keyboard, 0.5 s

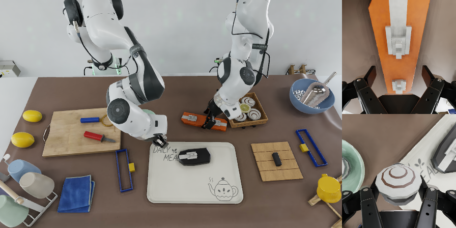R -41 799 446, 30 92 27, 69 -1 -73, 60. L 166 873 589, -33 94 7, -23 -1 -97, 86. Camera 891, 1 81 58, 100 -1 0

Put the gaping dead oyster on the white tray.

R> d12 f35 s19 x40 L> w1 x1
